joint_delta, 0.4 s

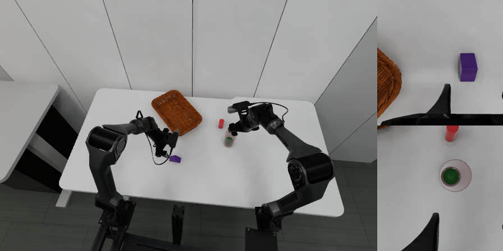R joints 17 89 -65 -7 55 3, 329 -200 208, 24 8 -97, 30 -95 0, 70. L joints -18 105 -55 -33 41 104, 283 124 96, -6 -35 -94, -98 18 -1, 67. Camera -179 -1 1012, 55 3 -83, 4 -100 -2

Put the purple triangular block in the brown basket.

R500500500500500500501 L455589532396383584499
